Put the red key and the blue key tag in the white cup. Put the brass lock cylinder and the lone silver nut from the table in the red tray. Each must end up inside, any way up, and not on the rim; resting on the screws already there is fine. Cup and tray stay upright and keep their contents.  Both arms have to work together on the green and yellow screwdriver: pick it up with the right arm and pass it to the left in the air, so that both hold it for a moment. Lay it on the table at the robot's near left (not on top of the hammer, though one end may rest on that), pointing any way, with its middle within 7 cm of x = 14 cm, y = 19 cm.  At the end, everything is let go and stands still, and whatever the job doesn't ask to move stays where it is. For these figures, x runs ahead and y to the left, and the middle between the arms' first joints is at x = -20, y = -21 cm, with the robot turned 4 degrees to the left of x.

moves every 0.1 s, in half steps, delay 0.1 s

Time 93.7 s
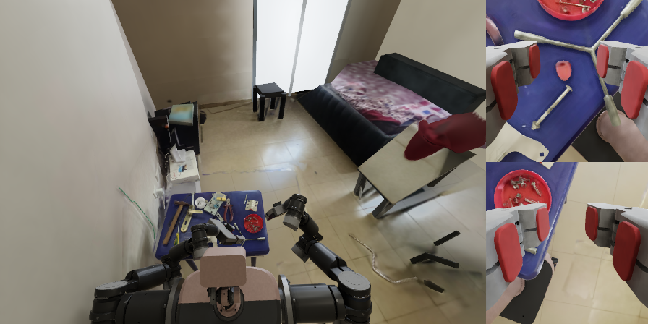C549 R541773383486594531592501539047e578729334 L488796364534589530568498427076e416746314

hold
hold
L499500498500500500506
hold
R502500499500500500505
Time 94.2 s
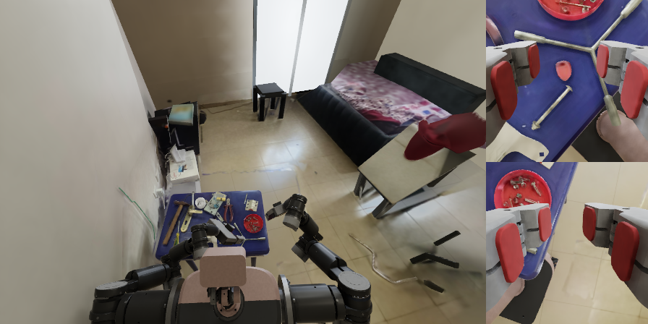C549 R541773383486594531592501539046e578729334 L488796364534589530568498427075e416746314

hold
hold
L500500500500500500506
hold
hold
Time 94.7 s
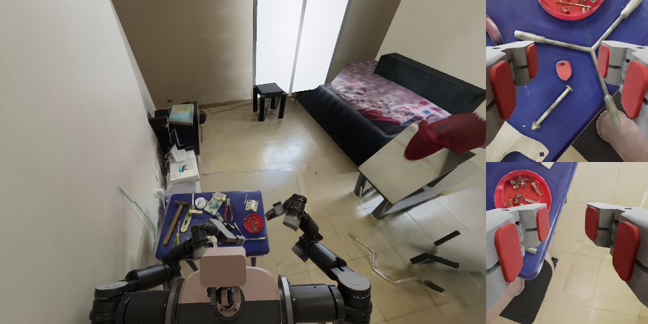C549 R541773383486594531592501539045e578729334 L488796364534589530568498427072e416746314

L500500500500500500506
R500500500500500500505
hold
hold
R498500501500500500505
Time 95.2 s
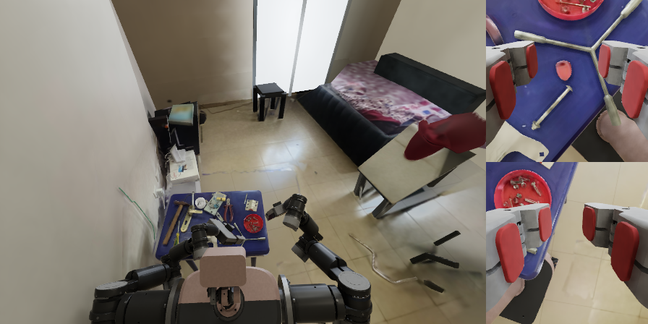C549 R541773383486594531592501539048e578729334 L488796364534589530568498427071e416746314

L500500500500500500507
hold
hold
L502518508500500500468
L504538513500500500462
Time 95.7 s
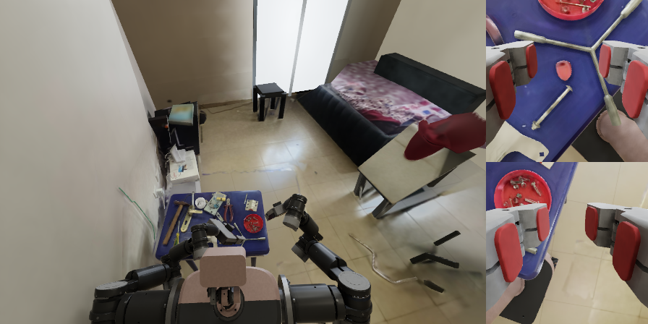C549 R541773383486594531592501539044e578729334 L489796364535589530568498427027e415746314

L501548510501500502511
R500500500500500500505 L500548506
L499534502
L498522501500500500508e506516479
L500510500e511512482
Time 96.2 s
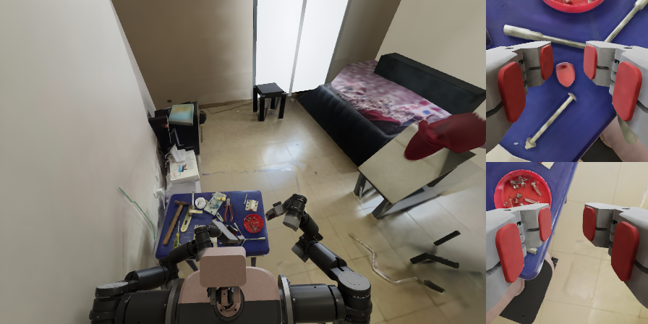C549 R541773383486594531592501539048e578729334 L488807367533589530568499427038e413750312

L501504498
L500500500500500500508
hold
hold
L500500500500500500507
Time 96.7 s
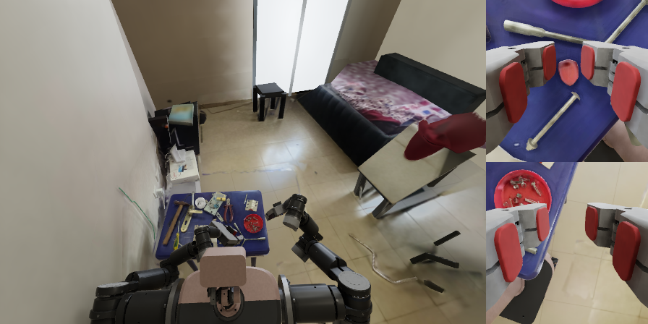C549 R541773383486594531592501539047e578729334 L488807366534589530568499427039e414751310

hold
R500500500500500500505
L500500500500500500507
hold
hold
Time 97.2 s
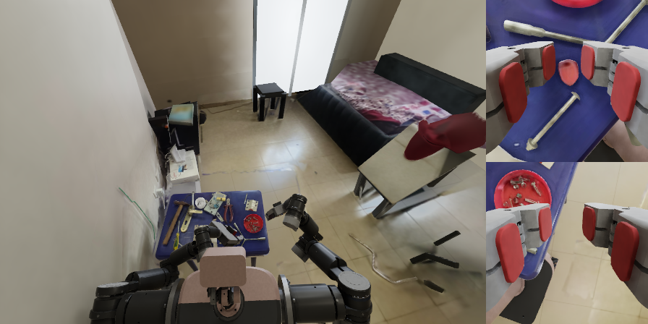C549 R541773383486594531592501539045e578729334 L488807366534589530568499427038e414751310

hold
hold
hold
R500500500500500500505
hold
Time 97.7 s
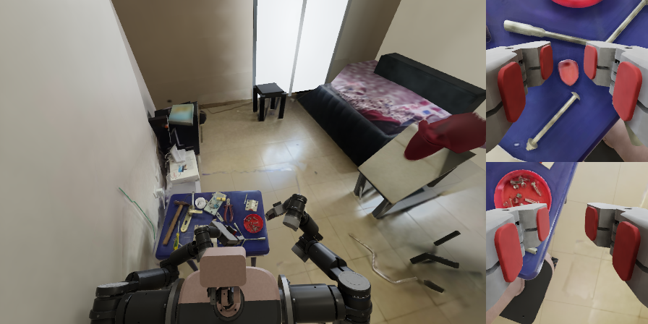C549 R541773383486594531592501539047e578729334 L488807366534589530568499427037e414751310

L500500500500500500507
R500500500500500500505
hold
L500500500500500500509
R500500500500500500505
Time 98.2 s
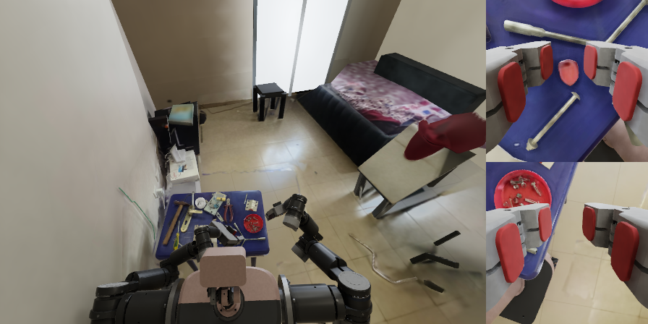C549 R541773383486594531592501539045e578729334 L488807366534589530568499427041e414751310

hold
L500500500500500500508
hold
hold
L500500500500500500506
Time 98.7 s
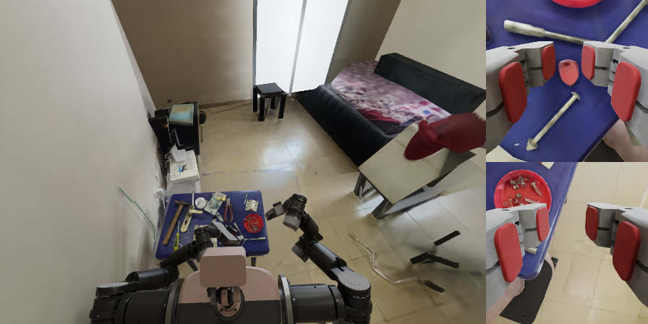C549 R541773383486594531592501539048e578729334 L488807366534589530568499427039e414751310

hold
R500500500500500500505 L500500500500500500506
hold
hold
L500500500500500500508
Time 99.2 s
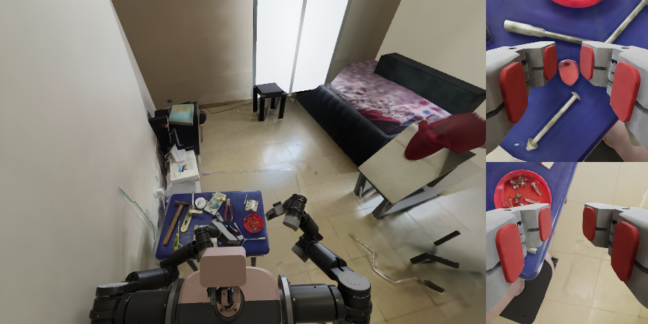C549 R541773383486594531592501539045e578729334 L488807366534589530568499427038e414751310

hold
hold
L500500500500500500509
hold
hold
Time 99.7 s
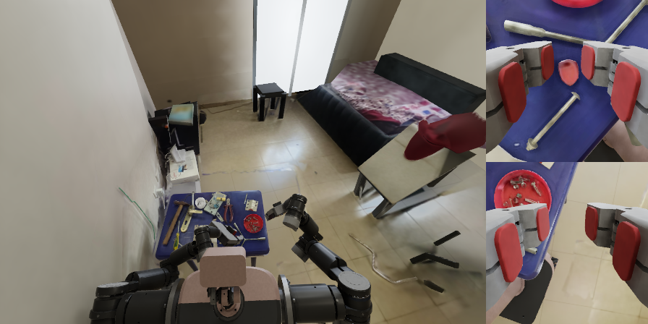C549 R541773383486594531592501539047e578729334 L488807366534589530568499427036e414751310

L500500500500500500507
R500500500500500500506
hold
hold
hold
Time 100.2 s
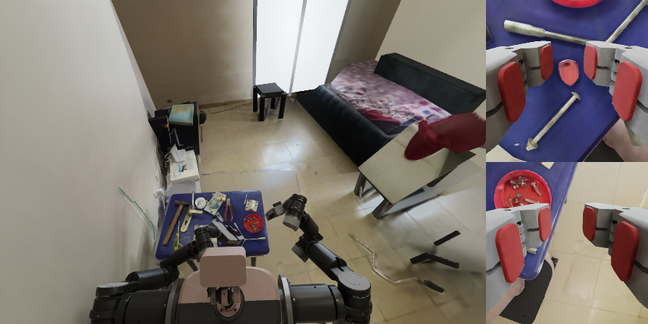C549 R541773383486594531592501539048e578729334 L488807366533589530568499427034e414751310

L500500500500500500505
hold
hold
hold
hold
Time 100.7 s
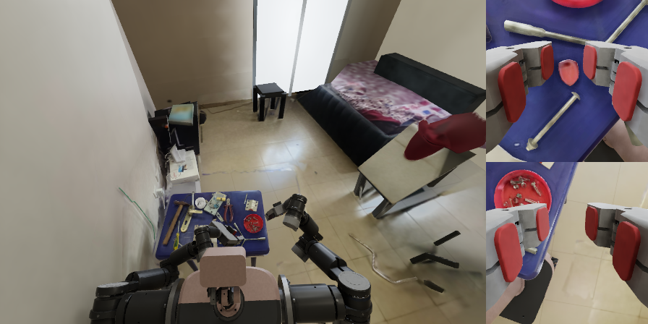C549 R541773383486594531592501539048e578729334 L488807366533589530568499427042e414751310

hold
R500500500500500500505 L500500500500500500506
hold
hold
R502500499500500500505 L500500500500500500507
